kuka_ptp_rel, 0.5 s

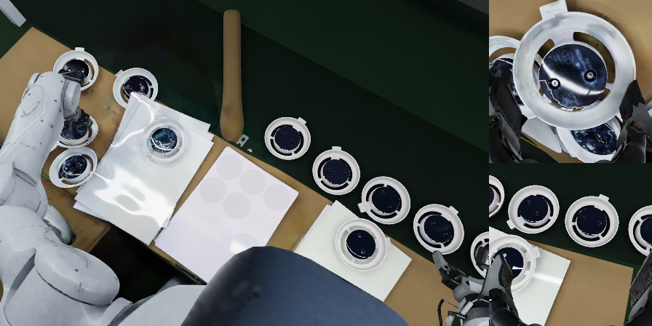R joints -86 -73 114 -117 -57 -24 67, 456 -353 240, 78 20 -59, 25 -97 -1, 121. L joints 74 -30 -80 -51 40 -1 -64, 262 743 79, -4 33 -94, 40 -86 -32, 97. Camera 163 51 1064, 26 16 -95, 53 -85 0

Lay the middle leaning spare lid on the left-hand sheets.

L: PTP_REL {A1 -0.95, A2 -1.16, A3 -0.25, A4 3.40, A5 -0.52, A6 -1.82, A7 1.32}
L: GRIP(97.2)
